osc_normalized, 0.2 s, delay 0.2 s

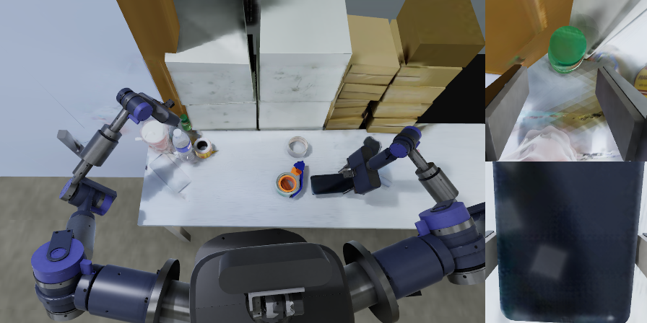R 335 -383 42, 1 28 -96, 100 0 1, 83. L 648 277 130, 28 -30 -91, -70 -71 1, 41. Camera -31 39 1206, 39 -2 -92, -9 -100 -2

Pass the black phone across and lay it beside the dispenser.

[-0.002, 0.004, -0.022, 0.000, 0.000, 0.000, -0.52, 0.006, -0.013, -0.025, 0.007, 0.004, 0.005, 0.10]
